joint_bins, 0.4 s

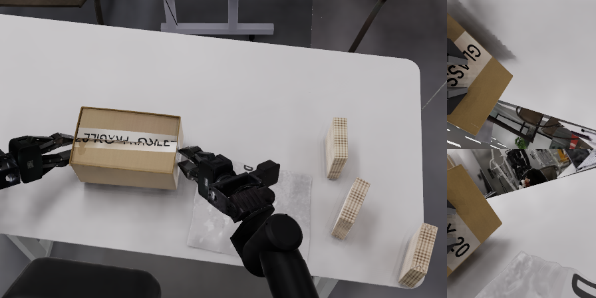R joints -20 -18 33 -82 -137 15 -29, 519 16 83, 53 75 -40, -56 -4 -83, 27. L joints -6 27 8 -76 142 47 41, 495 270 88, 64 -66 -40, 57 6 82, 27. Camera -26 -171 1201, 46 9 -88, 19 -98 0

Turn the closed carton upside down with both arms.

127 127 130 128 126 127 128 63 128 128 128 128 128 128 128 63
